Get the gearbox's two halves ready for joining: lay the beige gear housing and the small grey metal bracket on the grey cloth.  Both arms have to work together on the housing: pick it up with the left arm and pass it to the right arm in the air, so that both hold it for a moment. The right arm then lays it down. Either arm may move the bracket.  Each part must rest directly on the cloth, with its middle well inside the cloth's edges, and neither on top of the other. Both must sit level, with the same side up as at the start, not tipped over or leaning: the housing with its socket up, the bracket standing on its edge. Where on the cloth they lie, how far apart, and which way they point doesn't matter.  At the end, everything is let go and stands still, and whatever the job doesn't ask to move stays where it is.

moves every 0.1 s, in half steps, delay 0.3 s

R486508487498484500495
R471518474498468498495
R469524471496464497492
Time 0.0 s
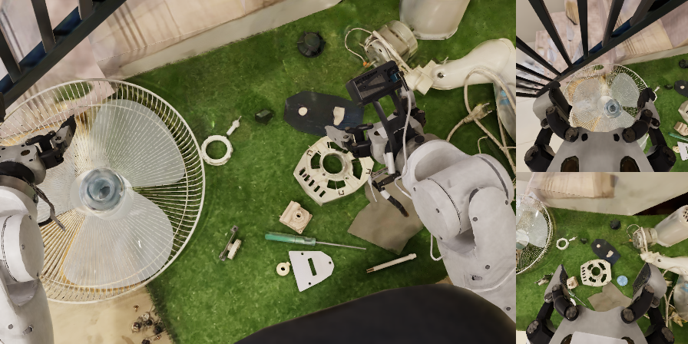C574 R540713336462561570588502547121e596704227 L420702326488556582599499515121e439696202

R469526471496464497494
R471522472497464495492
R467522471497464495494
R467522471499464496492
R467524471498464498494
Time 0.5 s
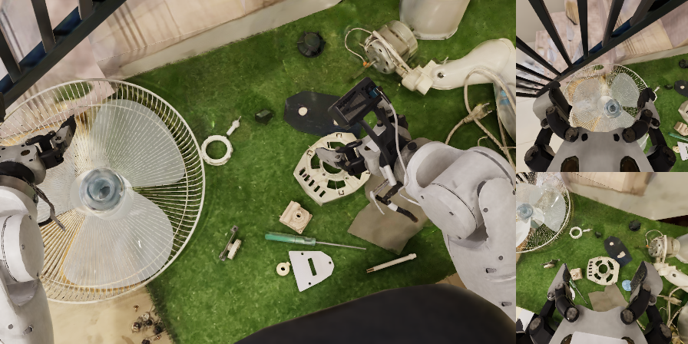C574 R533717329444563555571502570111e601702228 L420702326488556582599499515121e439696202

R467522471496464497492
R467522473497464495494
R467522473499462496492
R467522471499462496494
R467522471499464496492
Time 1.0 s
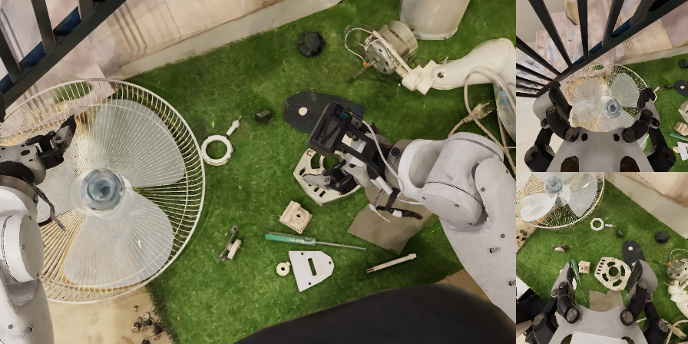C574 R523723320431566529541502591098e605700235 L420702326488556582599499515121e439696202

R467522471501464496494
R467522471501464496492e510480553
R467520473499462496495e512476562
R469522473501462494492
R466520475501464494494
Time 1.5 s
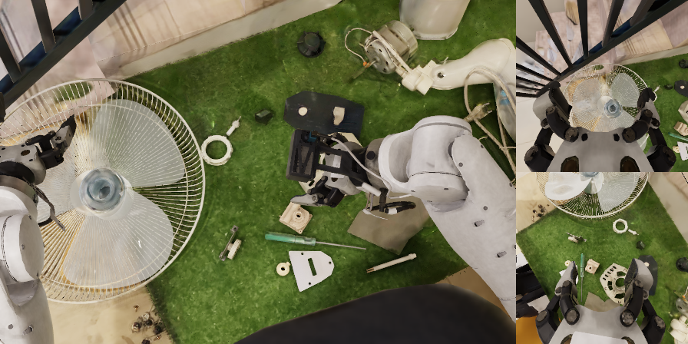C574 R515728313427568507511502599087e605698244 L420702326488556582599499515121e439696202

R465520471501462496492e489478557
R465520471501462496494e499462573
R471524474501462494492
R469522473503462495494
R474526476504462493492
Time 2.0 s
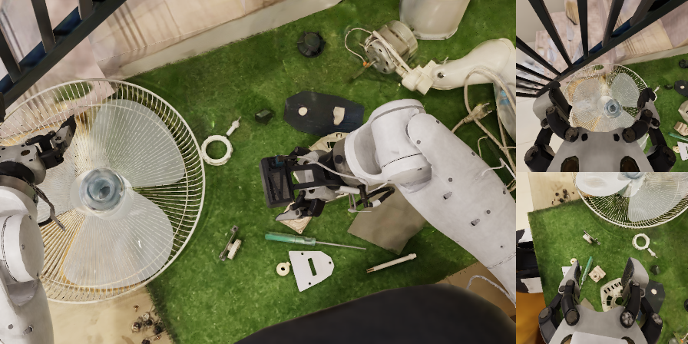C574 R506734304431570482477502597076e604692259 L420702326488556582599499515121e439696202

R475526474504462493494e470406600
R480528480506462493492
R477528481507462493494
R474528478506460493492
R474528478505460495494e404432552
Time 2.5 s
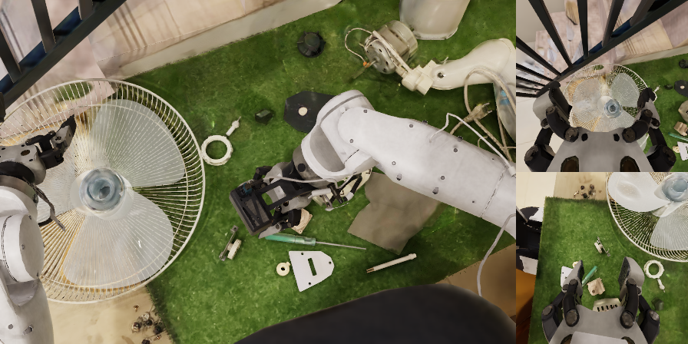C574 R497739296442571461446502584064e600675281 L420702326488556582599499515121e439696202

R489520494505478495500
R492522498505482495500
R487524491505478497500
R484522487503476496500
R493514493502486498500
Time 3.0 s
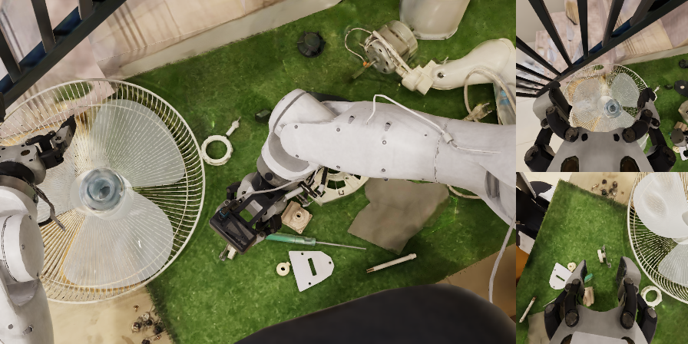C574 R492745291457574448425502566055e582661293 L420702326488556582599499515121e439696202

R498514500502490498500
R498514500502492498500e465482503
R495514495500492498500e458478504
R500514500502490498500
R500516502502492498500
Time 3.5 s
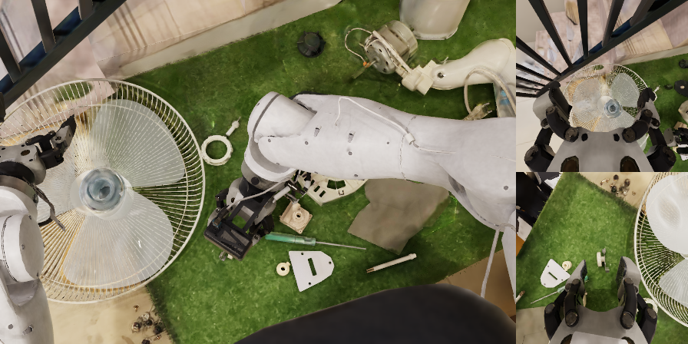C574 R489750288465575444416502554055e571659294 L420702326488556582599499515121e439696202

R498514500502492498500
R497512495500494500500e468486498
R498506498e475484501
R505504505
hold
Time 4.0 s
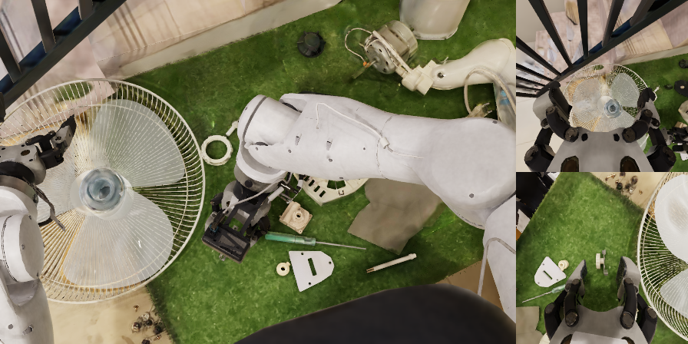C574 R488753287469575442413501548055e564657294 L420702326488556582599499515121e439696202

hold
hold
R501516496502500500488
R503528495502500500488
R507532493500498498492
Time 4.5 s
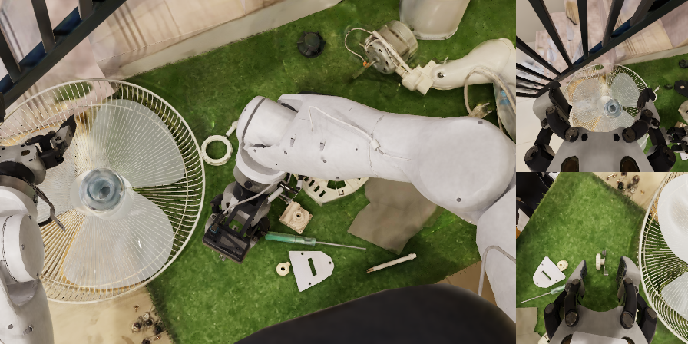C574 R489754288470576442412502548055e561656293 L420702326488556582599499515121e439696202

R503528495498498498494e475508491
R499524496500500500495e473504492
R503520496
R504516501
R500512498
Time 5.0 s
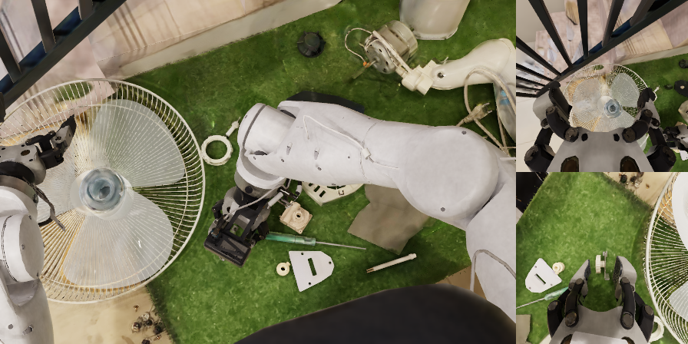C574 R489759287470576442412501548040e559658292 L420702326488556582599499515121e439696202

R501514496
R501514496e481502492
R501514496e479502492
R504508501500498498462
R502502502500500498462
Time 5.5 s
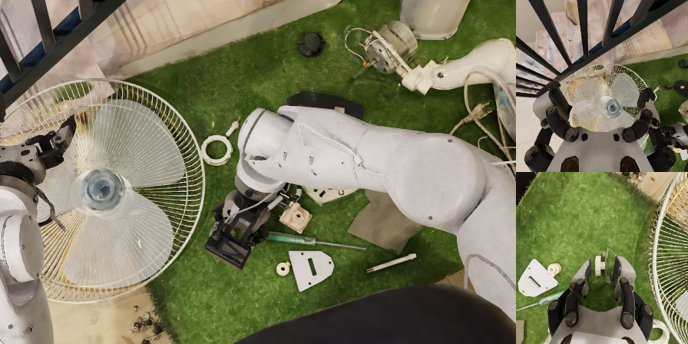C574 R489762286470576443412501548039e557659291 L420702326488556582599499515121e439696202

R502502498500500498475
R502502498500500500479
R502502498500498500479
R502502498500500500479
hold
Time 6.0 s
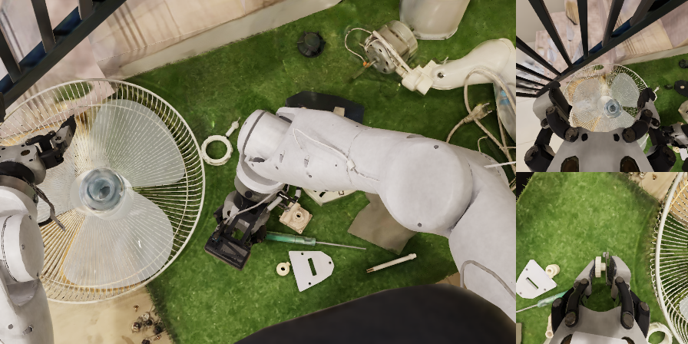C574 R489763286470576443412502548022e554659290 L420702326488556582599499515121e439696202

hold
hold
hold
R502482500 L528510493498506500494
R502460500 L556520487498512500494
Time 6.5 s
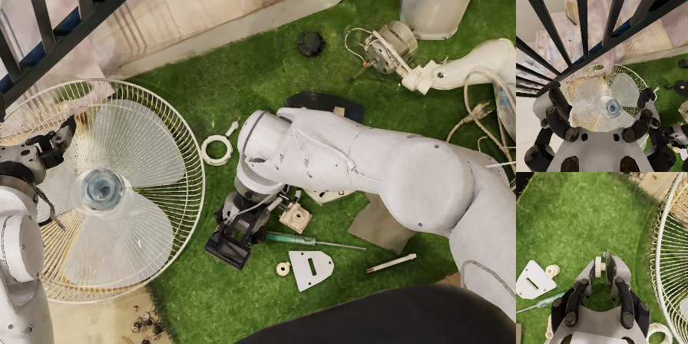C574 R489764286470576443412501548022e555658291 L420702326488556582599499515121e439697201

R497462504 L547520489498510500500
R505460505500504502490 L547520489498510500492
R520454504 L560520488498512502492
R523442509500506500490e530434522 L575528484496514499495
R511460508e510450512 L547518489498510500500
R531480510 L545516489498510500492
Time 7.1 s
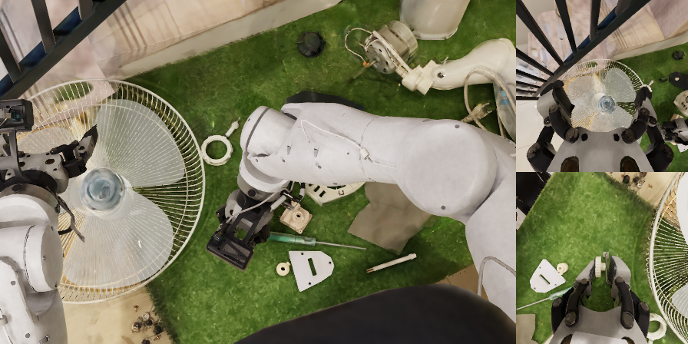C574 R491757286470576443413502548023e559652294 L430706323494557582600499508110e440698198

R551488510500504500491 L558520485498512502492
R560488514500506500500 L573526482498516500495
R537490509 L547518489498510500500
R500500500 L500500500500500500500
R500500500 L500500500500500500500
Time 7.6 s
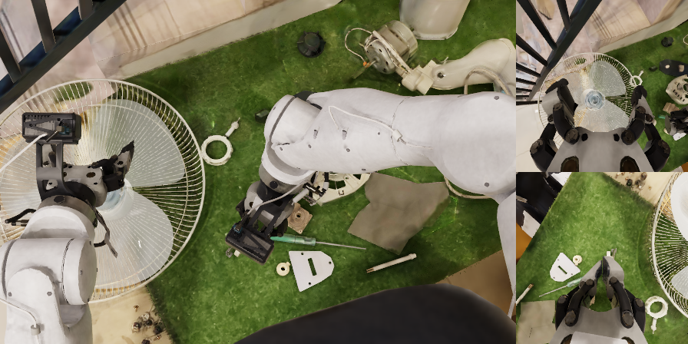C574 R501749288468577444415502552000e566642297 L446712319503559581600500496100e443699194

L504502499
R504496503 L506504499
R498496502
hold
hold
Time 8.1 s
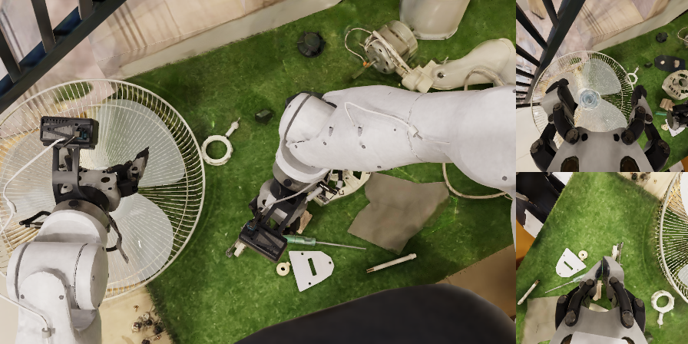C574 R503750288468577444415502552000e569642298 L448713319504559580600500495100e444699193

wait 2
R474508499500508500524
R447516498500516500524
R447530491500514502534
R463536492498508502520
R476536495498506500511
R485520495
R493518494
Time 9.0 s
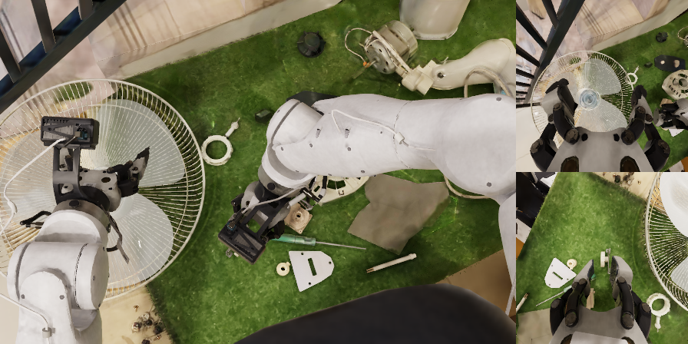C574 R494754288462576448420502560038e566646297 L448713319504559580600500495100e444699193

R496522499
R498522498
R501520496e483508494
R501516496e483504494
R500516498
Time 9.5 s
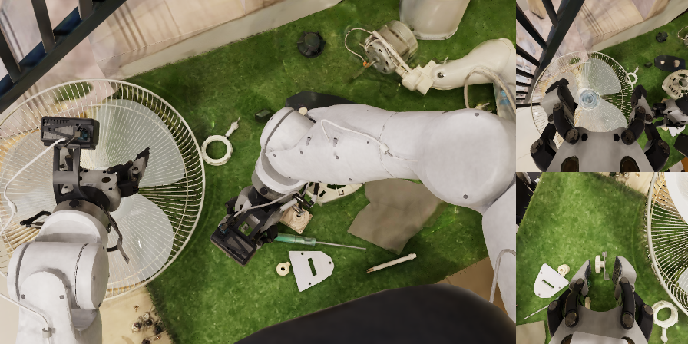C574 R492759288461576448421502562040e563651295 L448713319504559580600500495100e444699193

R500516500
R501516496
R501512496
R498506498500500500461
R498502498500500500460
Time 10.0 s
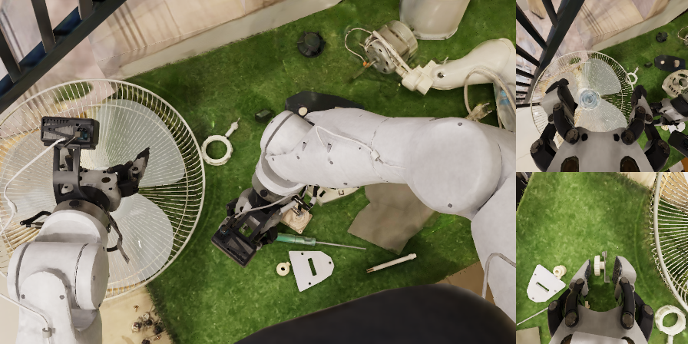C574 R492762288461576448421502562040e560653294 L448713319504559580600500495100e444699193

R498502498500500498474
R500502498500500498479
R500502498500498500479
R500502498500498500479
hold
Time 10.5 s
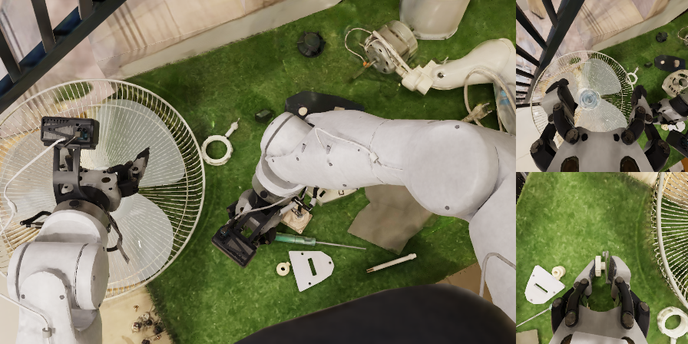C574 R492763288461576448422502562022e560654294 L448713319504559580600500495100e444699193

hold
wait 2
R502478498
R502454498
R515434507500502502490 L520506494500504500495
R528430512 L541514490498508500495
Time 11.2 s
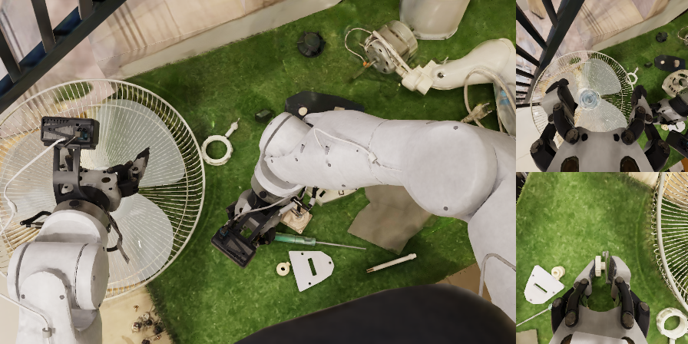C574 R492763287462576448421502561023e561653294 L448713319504559580600500495100e444699193

R530442512500504502490 L545516489498510500500
R542464513 L551516488498510502493
R558482514 L560520486498512502493
R564490515502502500490 L566522485498514500495
R562490515 L564522484498514500492
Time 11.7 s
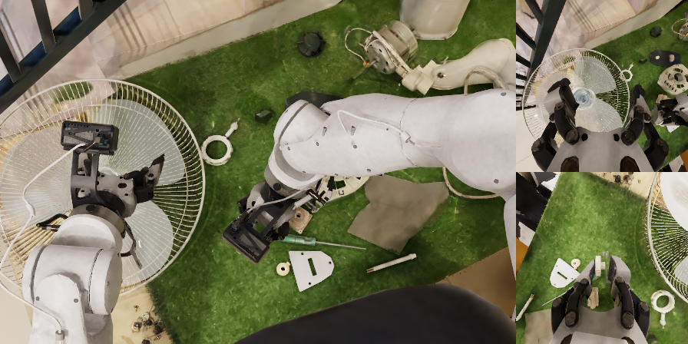C574 R499750288461576448422502562023e570641298 L456716317509561579599500489093e446700191

R567492513500504500490 L568522485496514499492
R565494513 L566522485496514501495
R565494513 L564524484498514502492
R566494515e556496493 L567526483498514502493
R564496515500504502490e557498491 L565526482496512501500
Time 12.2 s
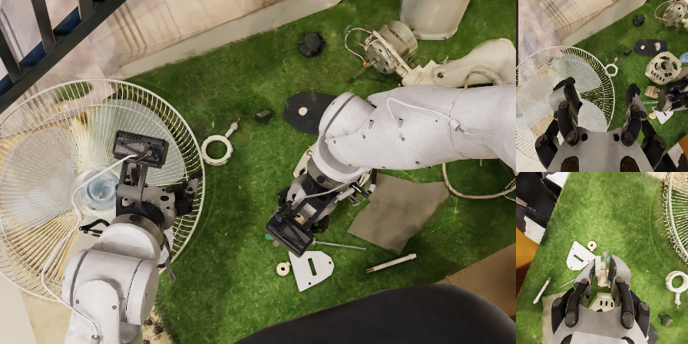C574 R516749291461577449423503563023e582636298 L473722313518562576597500477082e449700189

R561494512499506504490 L566524485496512499492
R565496511 L569524483498514500492
R564496515 L565524482498514502495
R562496515 L565526482498514502492
R566498515500504500490 L566524485498514502493
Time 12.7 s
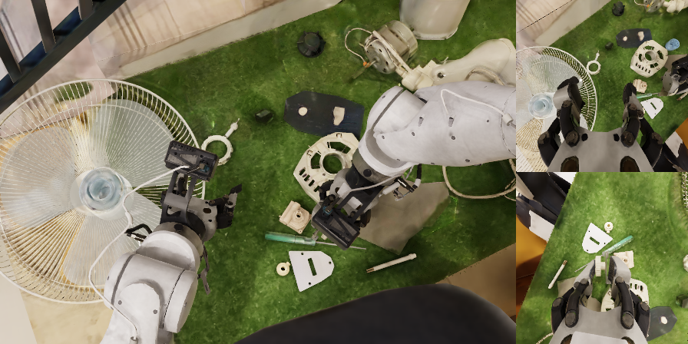C574 R532749294460576450424502564023e593635297 L488727309525564572594500467070e451701189

R566500515e546502485 L564524484496514501500
R554512513e535514489 L564526486498514502492
R540524512 L564526488498514502492
R535530507 L562528486498512502495
R525532505 L553528490500512502494
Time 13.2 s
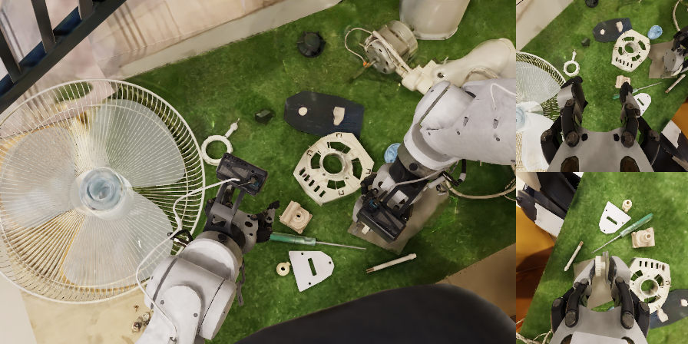C574 R549750296460577450424503565023e602635294 L504734305533566567589501455060e455701190

R512528502500504502490 L543530490498510502495
R504524501 L532528494498508502500
R500516502 L527520497500508500500
R498510502 L518514500
R496508501 L510514500
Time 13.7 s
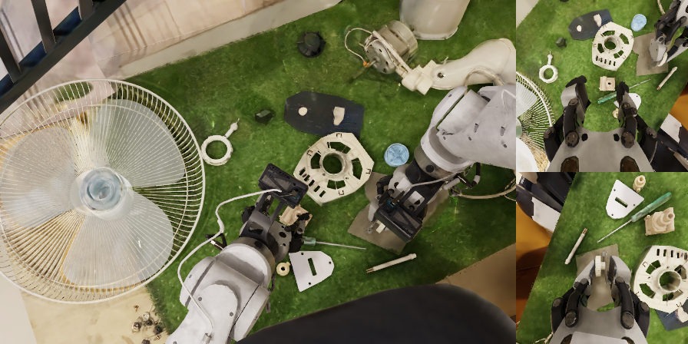C574 R555757298459577451425502566023e603640294 L517742301539568562584501446049e458701191

R496506501 L506514501500502502500
R495504503 L502514500
R493502503 L504510503
R493502503 L504510503
R495504503 L504512503500502500500
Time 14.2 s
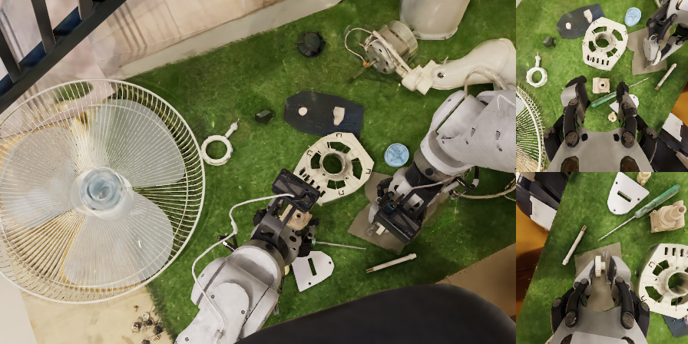C574 R556761297458577451426502567023e602643294 L521746300541569560582501443049e459701193

R495504503 L502510502
R496500501 L500504502
R496500501
hold
hold
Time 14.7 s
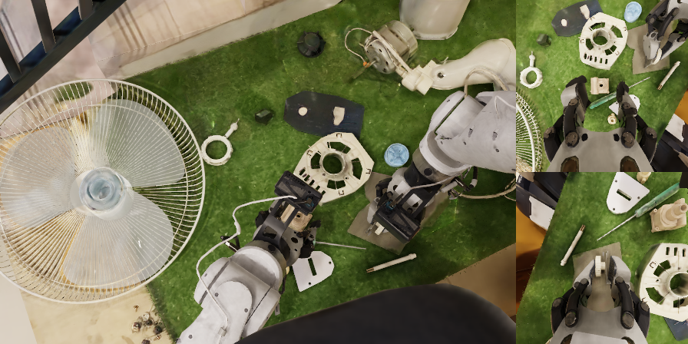C574 R556762298458576451426502567023e601644294 L522749300541569560582501442049e459701193

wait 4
R498500502500500500517
R498500502500500500517
R498500502500500500514
R497498504
hold
hold
hold
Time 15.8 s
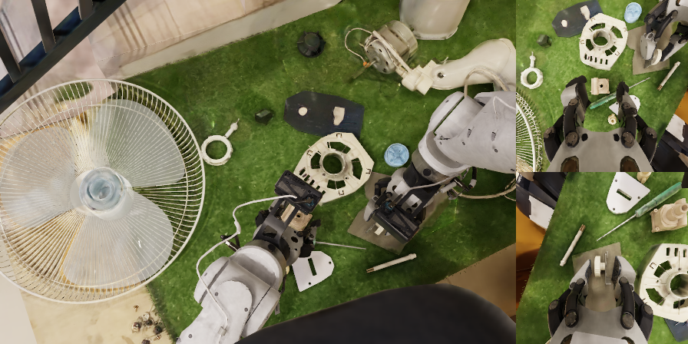C574 R555762298458576451426502567038e601644294 L522749300542569560582501442049e459701193

R500468500 L502514502500500500490
R500438500 L503526505500498500490
R501454504 L504522503500498502494
R496468507494510507505 L505518503500500500492
R497466505487520514505 L507522506500500500493
R492466519484528517509 L504526503
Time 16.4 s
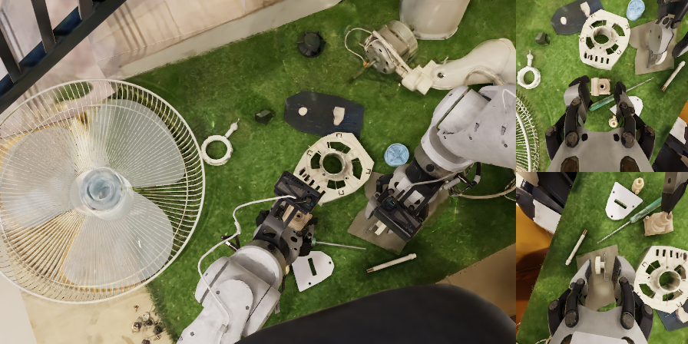C574 R555755298458576451426502567038e604640293 L522752301541569560582501443040e459701194

R486474528484528519507 L505520503
R483488533486528520511 L504516503
R483498533486528518508 L504512503
R492502519492516511500 L504506501
R493504515494512509507 L504502501500500500467
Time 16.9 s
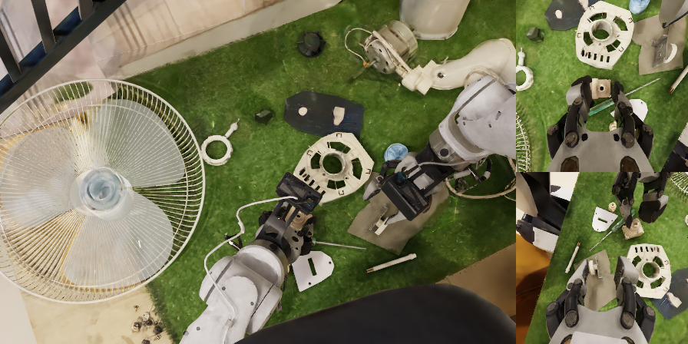C574 R551747303436561453442501581051e607641291 L523757302541569560582501443033e460701195

R486502520493516513506 L502500500500500498467
R488504520493516513500 L502500500500500500481
R496504509496508507500 L500500500500500500484
R496502509497506505507 L500500500500500500484
R492500511496508507507 L502500500500500500484
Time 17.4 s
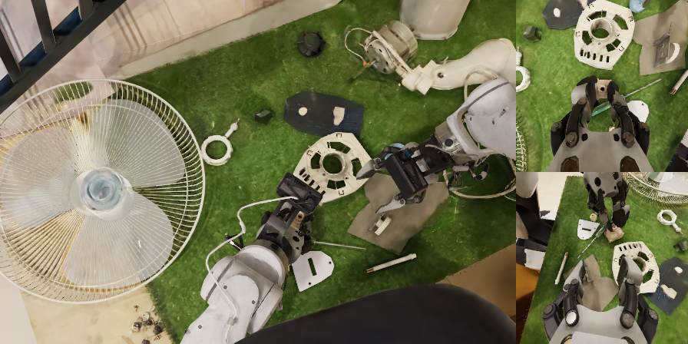C574 R548746308424550459454502589060e607648291 L523758302541568560582501443017e461701196

R492502511496510507500e506522491
R494502509496510507500e506522491
R496502511496510507500
R496502509497508505500
R497502504
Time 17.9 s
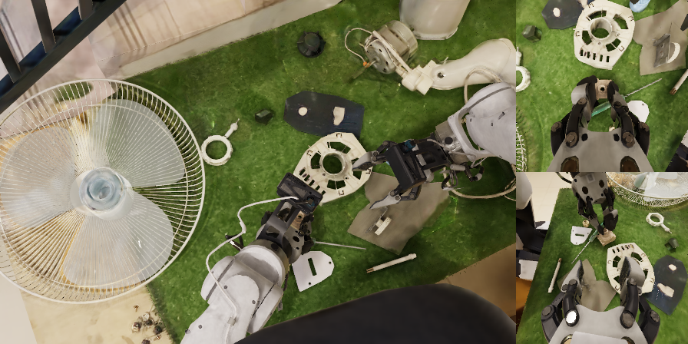C574 R546746311418544464461502592067e606653290 L523758302541569560582501443017e461701196

hold
hold
hold
R493500496 L500482500500502500490
R487502495 L500464500500504500490
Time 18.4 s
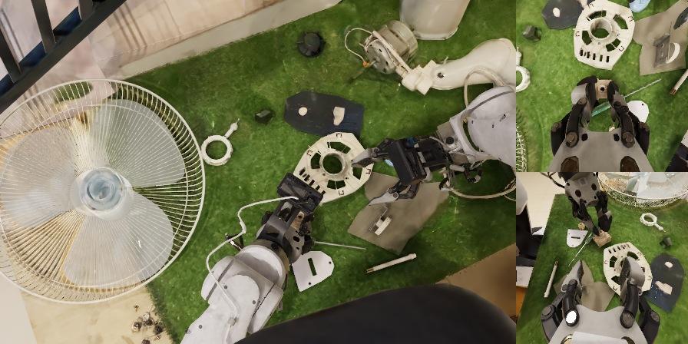C574 R545747313415541467465502594067e607655289 L523758302541569560582501443017e460701196

R477500491 L500462500500518498490
R471500490 L498472500500530500490
R464498487 L489480504502532502490
R460500486 L493476505502532500490
R462498486 L491480504502530500490
R467498489 L491484504502526502490
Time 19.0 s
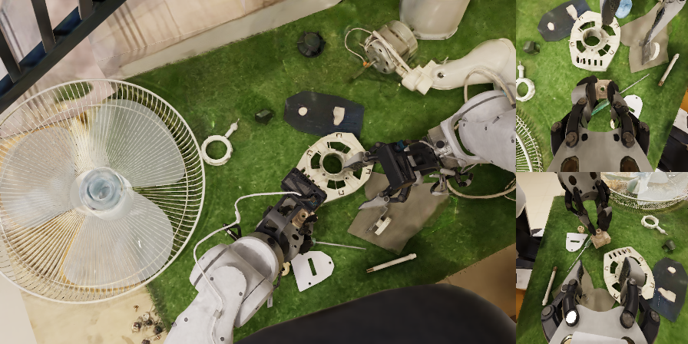C574 R539747310415541467465502594067e606654289 L525751301552568551570500428017e456700199

R477498493 L493490505500518502490
R481500494 L495488503500518502490
R483500494 L494490501500518502490
R483500494e505506497 L493490503502516500490
R487500495e505506497 L494494501500514500490
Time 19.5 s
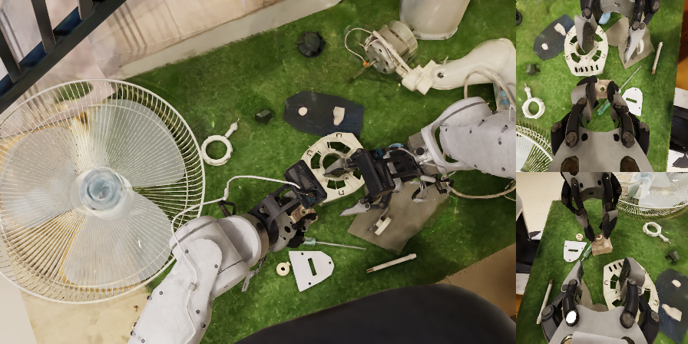C574 R533747308415540467465502594067e605654290 L524747301562568539553501415017e451699206

R491500494 L496492499500516500490
R493502494 L496490501500520502490
R491500496 L496488501500522502490e469478541
R494500499 L493492503500512502490e467480532
R496500499 L491500502
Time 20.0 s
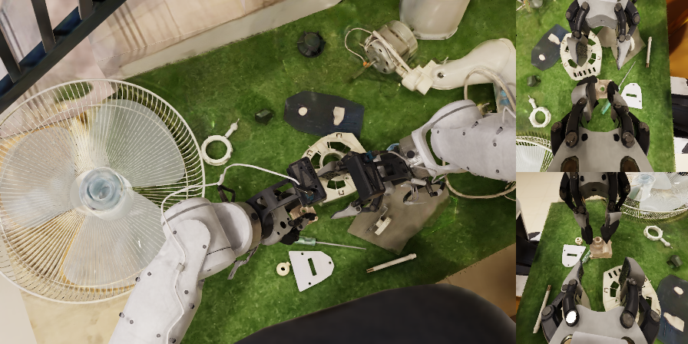C574 R529747307415540467465502594067e605655290 L524744300568568528538501407017e448696212

L496504499
hold
hold
hold
R483500493
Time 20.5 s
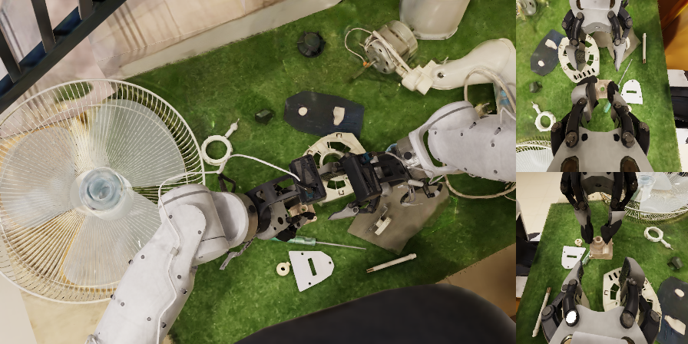C574 R528747306415540467465502594067e605655290 L523743301569569524532501405017e444694217

R470498486
R471494484
R476496489
R479498492
R479498492
R485498495
R487498495
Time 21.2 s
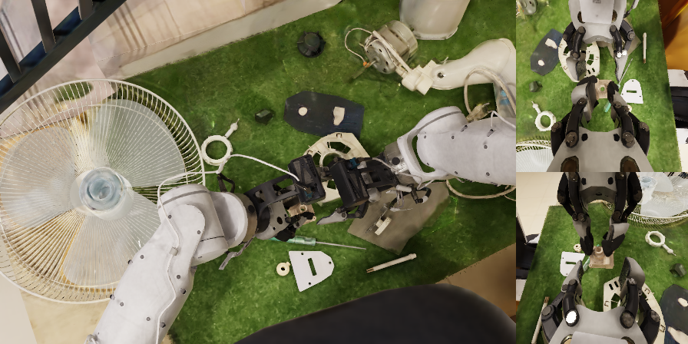C574 R523747304415541467465502594067e604654290 L523743301569569524532501405017e444694217

R489500494
R487500493
R487500493
R491500494500498502460
R497500495500500502460
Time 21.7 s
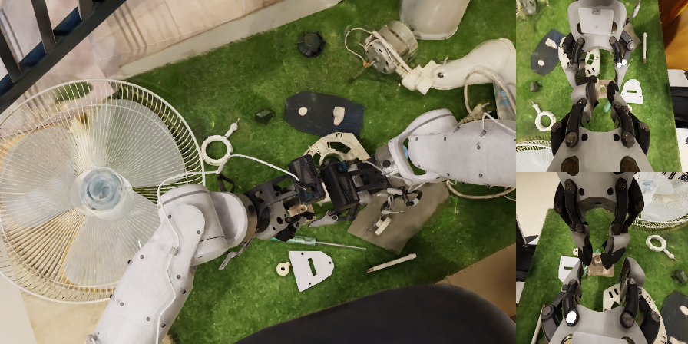C574 R519747303415541467465502594067e603655291 L523743301569569524532501405017e444694217

R500500498500500500460
R500500500500500500460
R500500500500500500460
R502500502500500500460
R500498500
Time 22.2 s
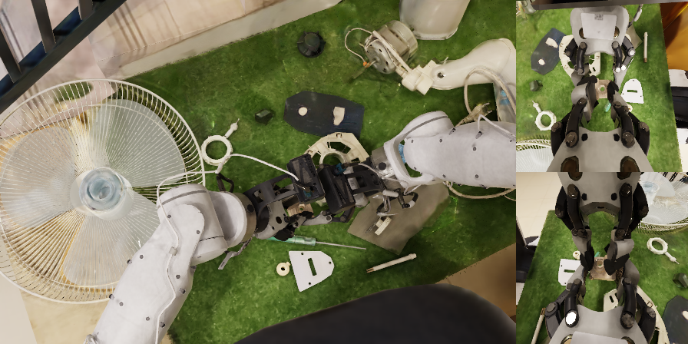C574 R518747302415540467464502593050e602655291 L523743301568569524533501406017e444693217

R500500500
R500500502
hold
L502500498500500500514
L502500498500500500506
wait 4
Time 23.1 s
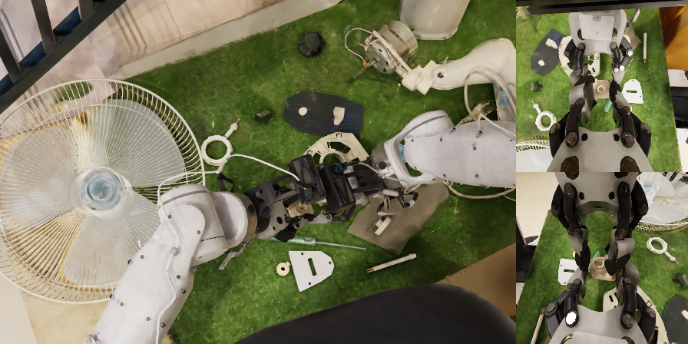C574 R518747302415540467465502593050e602655291 L523743301569569524533501405023e444694217

hold
L483484494
L466468489
R531502510500504498490 L452456486502500498524
R559500520500506498490 L446452485502500500525e435482487
R554500517 L459468492502500502515e444478497
R553502513502512500490 L469478500504500503516
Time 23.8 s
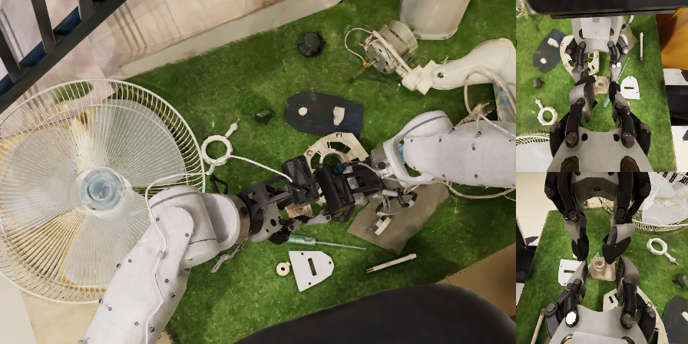C574 R519747303414540467465502594050e604655290 L518738298569568524532500405031e440693215

R563500511504520501490 L480480496502500500514
R579502512502524500490 L476480497502500502509
R552500506500516500490 L482486498e473484505
R550500504500516500490e547498469 L489494502e476484507
R561500502502520500490e555498460 L493498505
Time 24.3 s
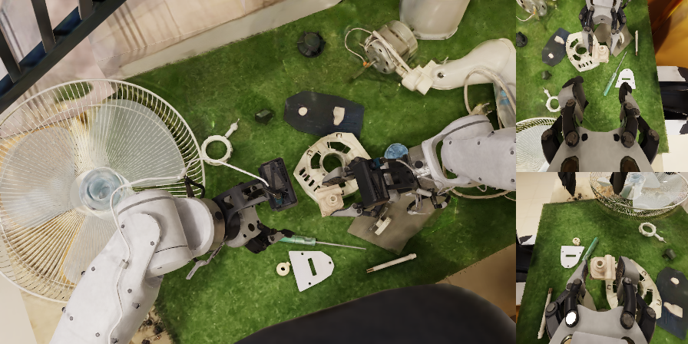C574 R533747307411540478475499597050e612653287 L512732296569568524532501405059e431690213

R577502503502524500490 L495498505
R551502500500516500490 L495498505
R551500502500516500490 L495500503
R561500502502520500490 L497500504e484488507
R577502501502524500490 Le484486509
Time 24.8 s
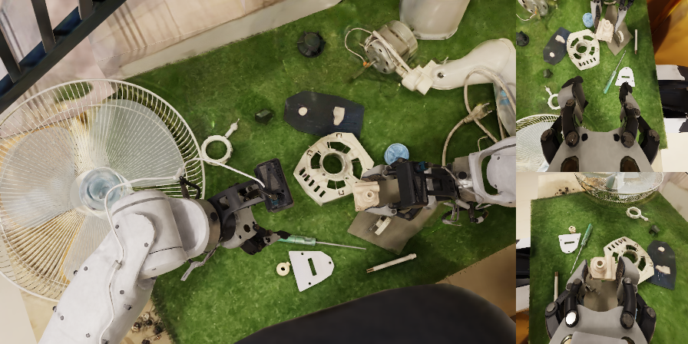C574 R549747309409541495493497600050e625651278 L511730296569569524532501405060e428688214

R551502498500516500490 L496500501
R549512500500518500490
R555520503502522500490
R564526499500522498490
R540516496500512498490
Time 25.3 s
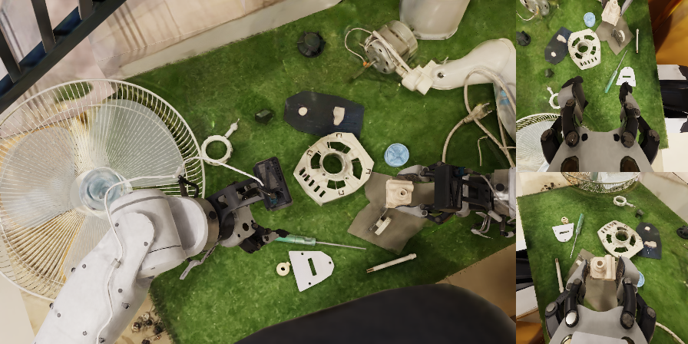C574 R562747310409540510509495600050e631650272 L510730296568569524532502405060e426687214

R517524495500508500490
R506530499500510500490 Le488490508
R501534494500508498490e495524497 Le488488508
R501526494500508500490e497522493
R503522495500506500490
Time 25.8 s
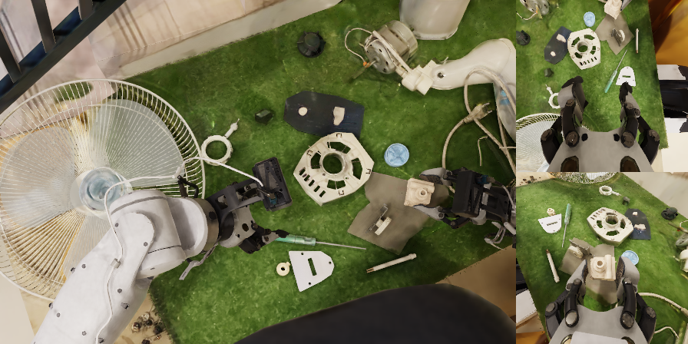C574 R571752312411540524523493597050e632652269 L510730296569569524532501405060e426687215

R501514496
R498512498
R498512500
R498514498
R500514498
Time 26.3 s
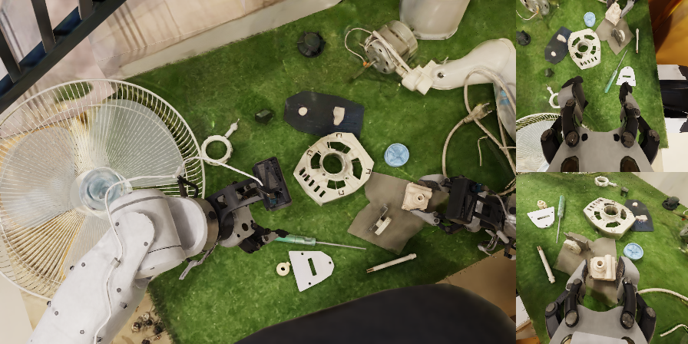C574 R571758311413540528528492596050e631656269 L510730296569569524532501405060e425685215

R500512498
R498506498
R498504498 Le493492505
Le493492505
hold
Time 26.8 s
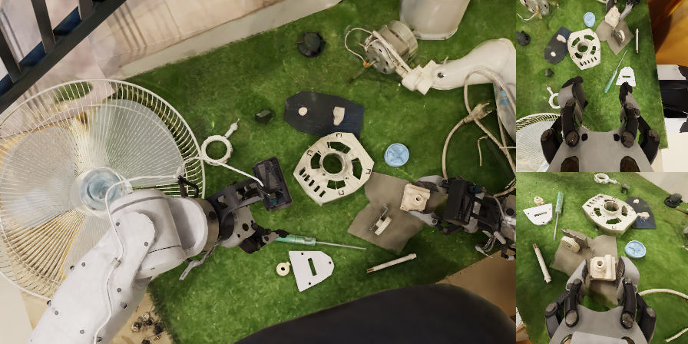C574 R571760311413540528528492596050e629659270 L510730296569569524532501405060e425685215

hold
hold
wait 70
R500500500500502500515
R500500500500502500515
R500498500500500500513
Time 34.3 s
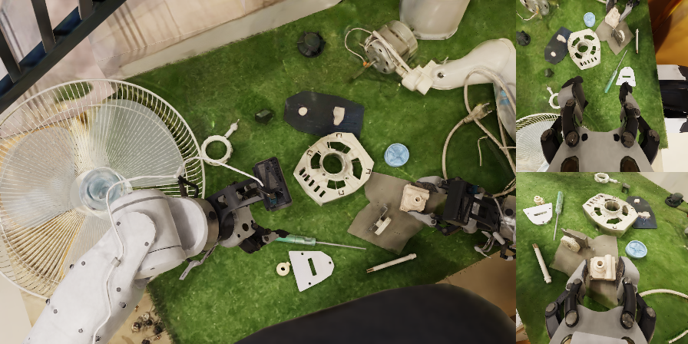C574 R571761311413540528528493596050e629659270 L510730296569569524532501405060e424684216

R499494506
R499496506
R499498504
hold
R507474497
